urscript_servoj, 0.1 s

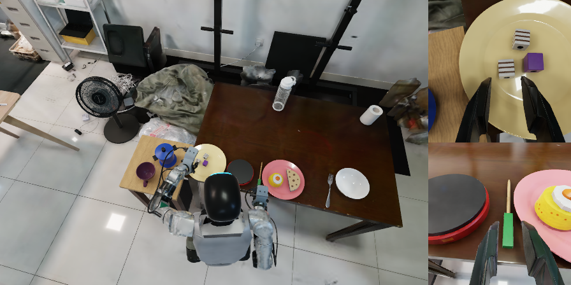R joints 28 -5 1 -24 8 0 -8, 212 -218 48, 93 -23 -30, -24 -97 -1, 25. L joints -42 42 -25 0 -46 51 -4, 361 108 64, 62 -40 -68, -54 -84 0, 32. Camera -149 32 1163, 49 -3 -87, -6 -100 0
servoj([0.4848, -0.0879, 0.0142, -0.4119, 0.1476, -0.0055, -0.1402]) # right
rq_move(175) # right
servoj([-0.7309, 0.7405, -0.4415, 0.0027, -0.7976, 0.8968, -0.0747]) # left
rq_move(152) # left

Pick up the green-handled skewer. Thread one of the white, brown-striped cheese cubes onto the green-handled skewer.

servoj([0.3852, -0.0770, 0.0017, -0.2037, 0.1427, -0.1195, -0.1278]) # right
rq_move(178) # right
servoj([-0.8037, 0.6628, -0.5120, 0.1797, -0.7330, 0.8418, -0.1179]) # left
